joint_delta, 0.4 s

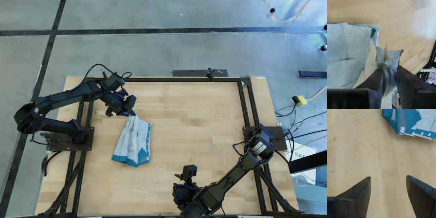R joints 43 130 103 -55 47 36, -213 -32 96, 48 55 -68, 86 -14 49, 38. L joints 39 71 45 -39 38 -52, 78 180 152, -28 -65 -71, -4 -73 68, 13. Camera -298 38 1049, 41 -1 -91, -1 -100 1

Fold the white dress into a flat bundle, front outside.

R500500500500500500501 L526481455538534524487
